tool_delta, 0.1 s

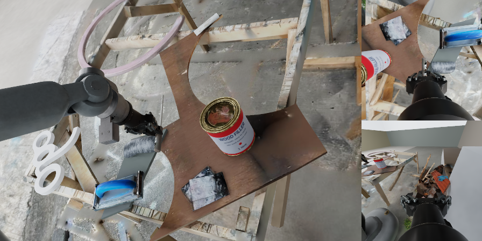R 374 563 -122, 4 59 81, 100 1 -6, 101. L -414 641 507, 1 98 22, -100 0 5, 19. Camera 706, -38 71 59, 89 46 0

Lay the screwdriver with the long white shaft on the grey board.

L495500478500499500481
